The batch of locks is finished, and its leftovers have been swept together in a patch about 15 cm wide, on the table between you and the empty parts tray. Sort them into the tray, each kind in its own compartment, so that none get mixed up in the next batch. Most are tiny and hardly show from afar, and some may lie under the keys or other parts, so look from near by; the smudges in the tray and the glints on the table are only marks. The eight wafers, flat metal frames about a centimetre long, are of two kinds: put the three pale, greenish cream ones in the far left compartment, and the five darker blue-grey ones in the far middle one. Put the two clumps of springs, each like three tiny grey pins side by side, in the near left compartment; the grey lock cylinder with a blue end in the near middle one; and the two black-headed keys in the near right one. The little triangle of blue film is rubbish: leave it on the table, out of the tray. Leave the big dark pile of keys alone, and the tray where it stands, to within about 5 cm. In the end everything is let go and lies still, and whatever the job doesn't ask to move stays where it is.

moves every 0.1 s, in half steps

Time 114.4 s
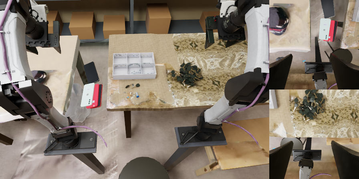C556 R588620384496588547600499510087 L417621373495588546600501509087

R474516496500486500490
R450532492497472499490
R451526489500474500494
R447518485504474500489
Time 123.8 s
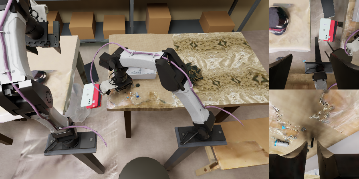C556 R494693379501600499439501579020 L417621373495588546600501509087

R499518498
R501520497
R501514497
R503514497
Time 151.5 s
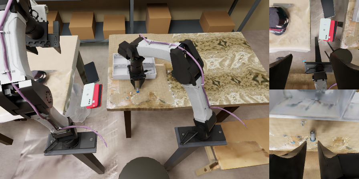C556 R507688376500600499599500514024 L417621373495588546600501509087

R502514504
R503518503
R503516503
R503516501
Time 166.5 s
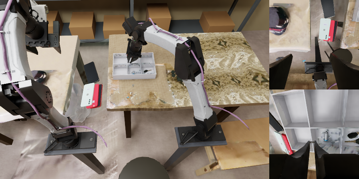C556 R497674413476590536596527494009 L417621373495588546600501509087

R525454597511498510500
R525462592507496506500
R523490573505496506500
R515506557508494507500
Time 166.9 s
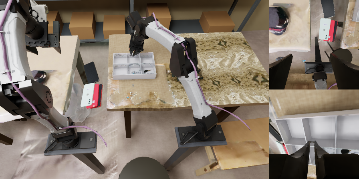C556 R500677426477590537596527494009 L417621373495588546600501509087

R511514539506494508500
R510502526505496506500
R509504511503496505500
R509506505503496505500
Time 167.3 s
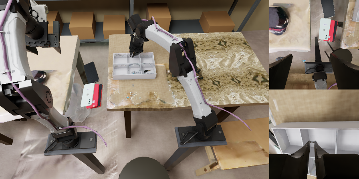C556 R499682430475589538596529496009 L417621373495588546600501509087

R506508499502496504500
R506498499
R503486501503496505500
R502482499503496505500
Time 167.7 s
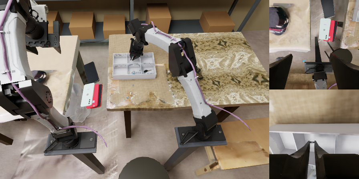C556 R499688429475589537596529496009 L417621373495588546600501509087

R500482500503496505500
R500484500504494505500
R497484499504494505500
R502480499503496505500
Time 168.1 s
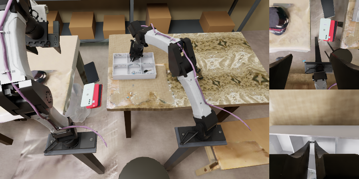C556 R499691429475589537596529496009 L417621373495588546600501509087

R503472501503496505514
R502468504503496505505
R502466504504496505500
R500466504504496505495
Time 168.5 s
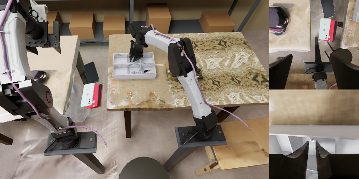C556 R500691429475589537596529496015 L417621373495588546600501509087

R502466504504496505500
R499468503504498505500
R499468503504498505500
R499468503504498505500
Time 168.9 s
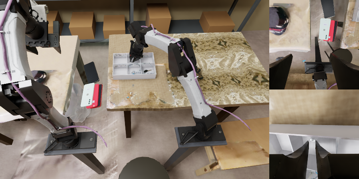C556 R499691429474589536596529498014 L417621373495588546600501509087

R499470503
R500470504
R502476504
R502488504
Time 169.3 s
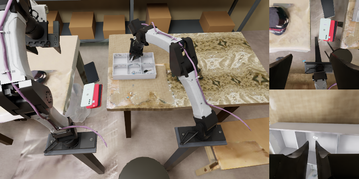C556 R499687429472588538595531499014 L417621373495588546600501509087

hold
R504506500
R504506500
R503506501
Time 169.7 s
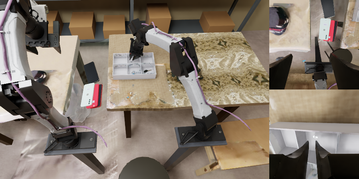C556 R499687429472588538595531499014 L417621373495588546600501509087

R502502504
hold
hold
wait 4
R497454503506502504500
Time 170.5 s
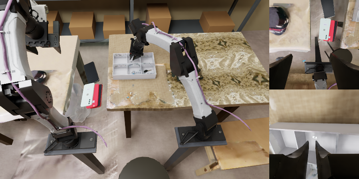C556 R499687429472588538595531499014 L417621373495588546600501509087

R496408506510502508500
R499380487506502504500
R499358474503502501500
R499388454500502500500
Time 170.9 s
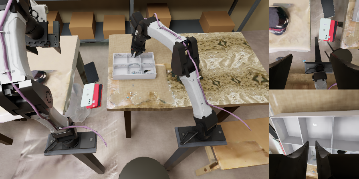C556 R502677425475591534596528498014 L417621373495588546600501509087

R496434438499502498500
R501474427493502494500
R505502410487502491500
R510514407486504489500
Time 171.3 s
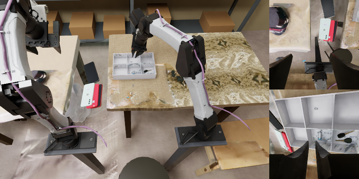C556 R503668416475591532596527497014 L417621373495588546600501509087

R513510413486504489500
R512502415489504490500
R513500413489504490500
R513502413491504489500
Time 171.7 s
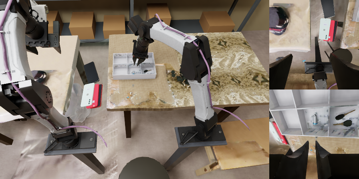C556 R505670400480595523598521495014 L417621373495588546600501509087

R512504411489504490500
R515506409488504488500
R517506413488504488500
R515508414489504490500
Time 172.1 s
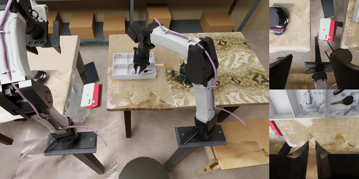C556 R508670386485598516599516494014 L417621373495588546600501509087

R516510411488504488500
R517510413488506488500
R514530421488506488500
R511548429488506488500
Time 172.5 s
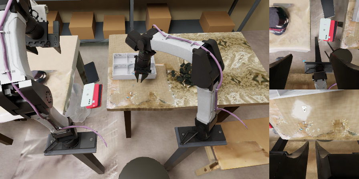C556 R510672373490599509599510492014 L417621373495588546600501509087

R511556438488504488500
R507558457491504489500
R503552472491504491500
R502550481494502492500
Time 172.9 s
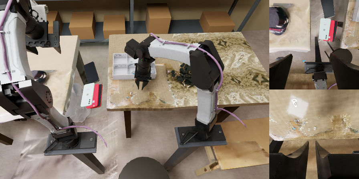C556 R511678368494600505599506491014 L417621373495588546600501509087

R502552481491502491500
R506556480491500489500
R506556480491500489500
R506554480491500489500
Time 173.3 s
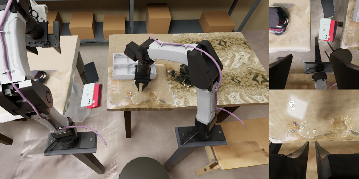C556 R511681368495600504599506490014 L417621373495588546600501509087

R504550480491500489500
R504550480491500489500
R503552479491500489500
R503546479491500491500
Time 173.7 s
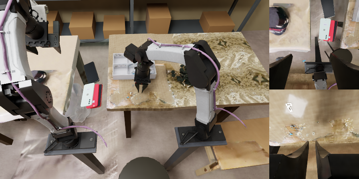C556 R511685367497600502599504491014 L417621373495588546600501509087

R504540480491500491500
R505534482494500492500
R505532482494500492500
R505532482494500492500
R505532482494500492500
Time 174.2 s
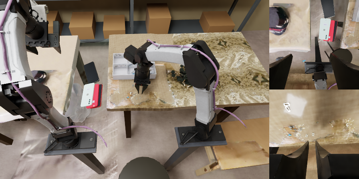C556 R512686367497600501600503491014 L417621373495588546600501509087

R504528485495502494500
R503516492
R501506497
hold
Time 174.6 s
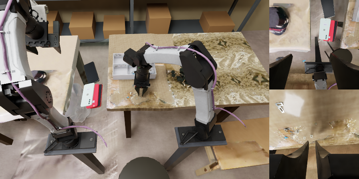C556 R512689365500600499599500490014 L417621373495588546600501509087

hold
hold
hold
R500508500
R499516498
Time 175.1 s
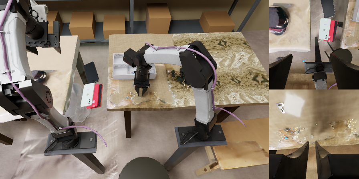C556 R512690365499600499599500490014 L417621373495588546600501509087

R500520496
R502514495
R501512497
R500514500
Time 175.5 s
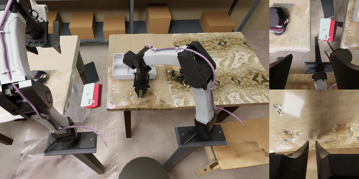C556 R512692364500600499599500490014 L417621373495588546600501509087

R500518500
R502516499
R502508499
R502504499
